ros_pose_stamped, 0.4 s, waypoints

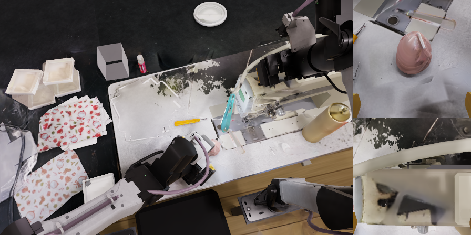R 278 -315 301, 47 0 -88, 1 -100 0, 94. L 179 -73 95, 32 -61 -72, -89 -46 -1, 88. Camera 5 -2 780, 41 -5 -91, -25 -97 -5
right_pose: {position: {x: 0.2784, y: -0.3147, z: 0.3011}, orientation: {x: 0.970, y: 0.004, z: 0.243, w: 0.001}}
right_gripper: {position: 0.0939}
left_pose: {position: {x: 0.1790, y: -0.0731, z: 0.0949}, orientation: {x: 0.793, y: -0.482, z: 0.321, w: 0.190}}
left_gripper: {position: 0.0882}

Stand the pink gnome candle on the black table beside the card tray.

right_pose: {position: {x: 0.2784, y: -0.3147, z: 0.3013}, orientation: {x: 0.970, y: 0.004, z: 0.244, w: 0.001}}
right_gripper: {position: 0.0940}
left_pose: {position: {x: 0.2096, y: -0.1342, z: 0.0314}, orientation: {x: 0.792, y: -0.485, z: 0.317, w: 0.193}}
left_gripper: {position: 0.0894}
